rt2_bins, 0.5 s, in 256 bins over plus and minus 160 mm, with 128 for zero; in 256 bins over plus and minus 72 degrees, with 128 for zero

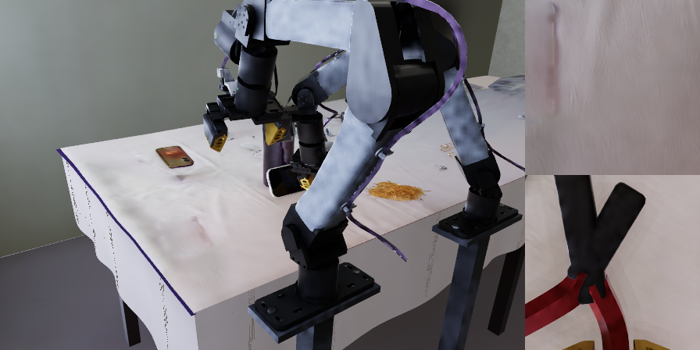R 275 -7 40, 9 -26 -96, -89 -45 4, 11. L 232 219 206, 39 -8 -92, -17 -98 1, 92. Camera -417 617 448, 77 -52 -38, -56 -83 0

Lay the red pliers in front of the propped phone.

0 131 128 119 128 128 127 255 128 128 128 128 128 128 0
